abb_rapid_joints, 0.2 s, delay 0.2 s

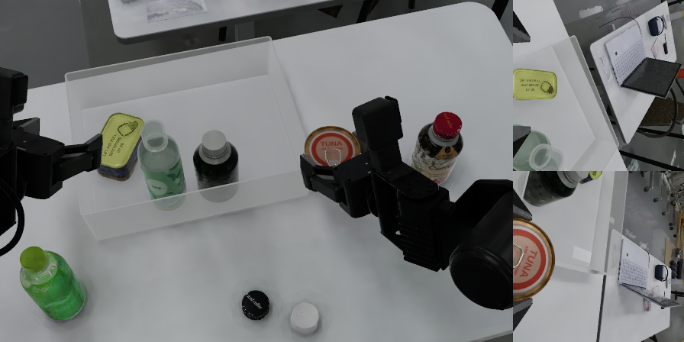R joints -22 -36 38 -95 -53 29 -22, 594 -177 134, 84 20 -50, 23 -97 0, 76. L joints -56 42 -65 -81 68 32 5, 659 159 196, 70 -41 -58, -51 -86 0, 81. Camera 157 35 867, 50 -12 -85, -24 -97 0
T_ROB_R: MoveAbsJ [-22.5,-36.2,37.8,-94.9,-52.8,29.5,-21.9], vmax, fine, tool0;
T_ROB_R: g_MoveTo 76.1;
T_ROB_L: MoveAbsJ [-56.4,42.1,-64.6,-80.6,67.6,32.0,5.4], vmax, fine, tool0;
T_ROB_L: g_MoveTo 80.5;

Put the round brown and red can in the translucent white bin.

T_ROB_R: MoveAbsJ [-25.5,-32.7,38.5,-89.9,-51.5,29.4,-22.0], vmax, fine, tool0;
T_ROB_R: g_MoveTo 60.7;
T_ROB_L: g_MoveTo 81.5;
